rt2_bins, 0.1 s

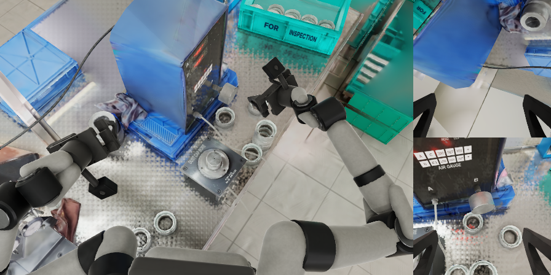R 532 -143 286, 54 59 -60, 76 -65 5, 89. L 281 238 446, 78 -4 -62, -29 86 -42, 89. Camera -38 -20 1115, 44 3 -90, 7 -100 1

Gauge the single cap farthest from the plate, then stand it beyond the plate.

0 122 130 118 122 136 127 3 128 128 128 128 128 128 4
